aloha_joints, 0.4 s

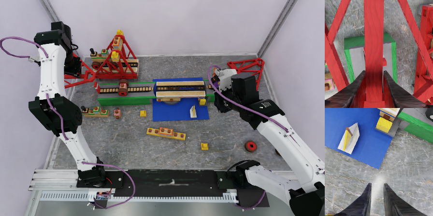R joints 20 61 54 -35 -2 -4, 282 -199 198, 69 30 -66, 42 -91 2, 11. L joints 11 115 128 -85 -20 -75, 413 413 230, 20 40 -89, 98 -6 20, 16. Camera -110 4 850, 49 3 -87, 1 -100 -3
[0.195, 2.013, 2.227, -1.481, -0.358, -1.313, 0.19, 0.341, 1.070, 0.950, -0.610, -0.040, -0.077, 0.13]

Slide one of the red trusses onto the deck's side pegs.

[0.119, 1.822, 2.201, -1.436, -0.195, -1.346, 0.01, 0.388, 0.991, 0.785, -0.259, -0.176, -0.316, 0.25]
